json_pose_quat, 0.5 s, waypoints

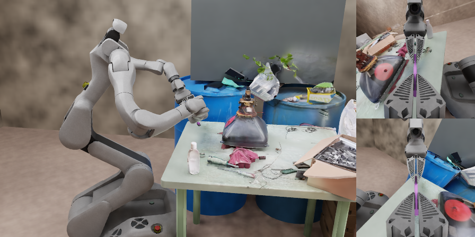R 403 16 129, 15 84 -52, 93 6 36, 9. L 398 90 129, 30 -70 -65, -93 -6 -36, 6. Base. Camera -3 -1832 827, 15 93 -34, 99 -16 0
{"right": {"position": [0.403, 0.016, 0.129], "rotation": [0.224, -0.532, -0.692, -0.433], "gripper": 0.009}, "left": {"position": [0.398, 0.090, 0.129], "rotation": [0.139, 0.610, -0.673, 0.396], "gripper": 0.006}, "base": [0.000, 0.000, 0.000]}

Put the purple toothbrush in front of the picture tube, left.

{"right": {"rotation": [0.224, -0.532, -0.692, -0.434], "gripper": 0.000}, "left": {"position": [0.397, 0.090, 0.129], "rotation": [0.140, 0.610, -0.672, 0.395], "gripper": 0.044}}
